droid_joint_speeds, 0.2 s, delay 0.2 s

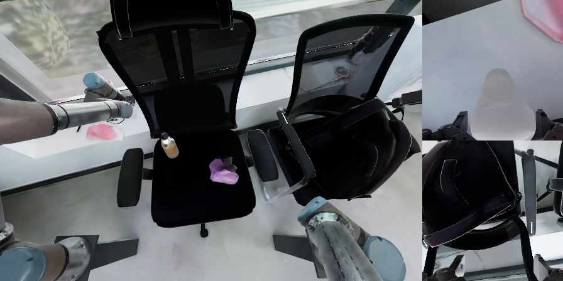R joints 44 -126 109 -95 -71 -42, 375 -572 600, 48 -2 -88, 0 100 -2, 88. L joints 78 -41 87 -155 -86 -11, 792 479 121, 34 0 -94, 0 100 0, 87. Camera 88 -30 950, 47 -2 -88, -3 -100 0

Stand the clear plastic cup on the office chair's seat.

[0.00, 0.00, 0.00, 0.00, 0.00, 0.00, 0.00, 0.00, 0.01, 0.00, -0.01, 0.00, 0.00, 0.00]
